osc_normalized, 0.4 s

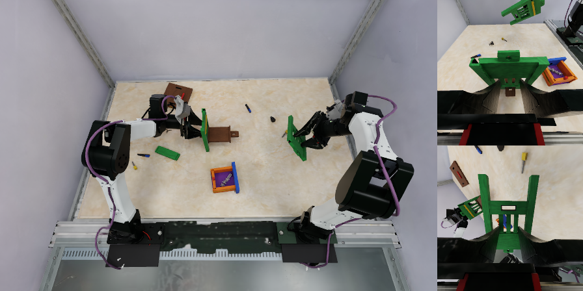R 308 -298 153, 37 50 -78, -46 -63 -63, 44. L 388 63 108, -1 -99 -12, -100 1 0, 44. Camera -108 -19 862, 48 3 -88, 0 -100 -3

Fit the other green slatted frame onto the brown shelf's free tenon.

[0.162, 0.213, 0.024, 0.284, 0.311, -0.167, 0.27, -0.002, 0.000, 0.004, 0.002, -0.001, -0.003, 0.28]
